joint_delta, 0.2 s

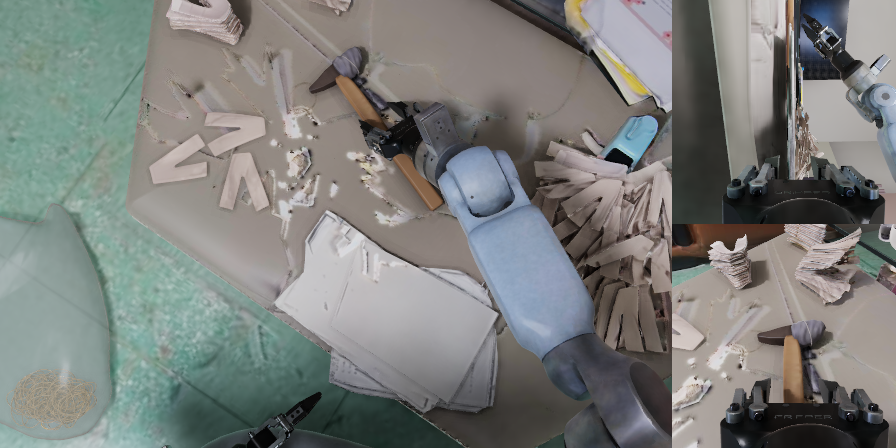R joints -15 77 -31 54 35 -25 -14, 662 79 55, 49 56 -67, 75 -66 0, 53. L joints 67 -54 48 -69 -130 -24 67, 215 58 7, 82 -58 0, -1 -1 100, 36. Camera 120 0 1303, 27 7 -96, 26 -97 0

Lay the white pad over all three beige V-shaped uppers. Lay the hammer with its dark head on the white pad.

R518503465484532514510499 L503485495520493508512499
